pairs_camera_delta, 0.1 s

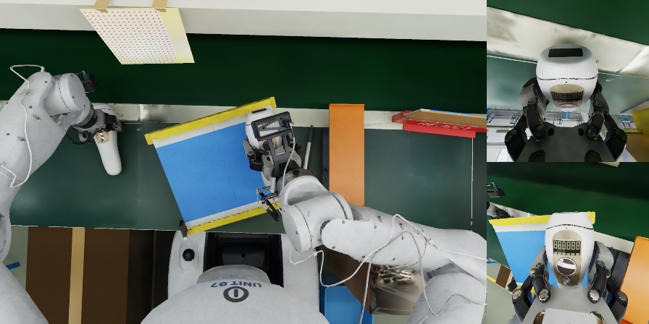R 43 -54 748, -33 -64 70, 94 -30 18, 80. L -378 -85 948, 4 20 98, 98 -19 0, 80. Camera 962, -1 -3 -100

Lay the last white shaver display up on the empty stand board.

R: position x=-11 y=+9 z=+3 rotation rx=+0.0 ry=+0.5 rz=-1.0 grip=-41 | L: position x=+0 y=+0 z=+0 grip=-41
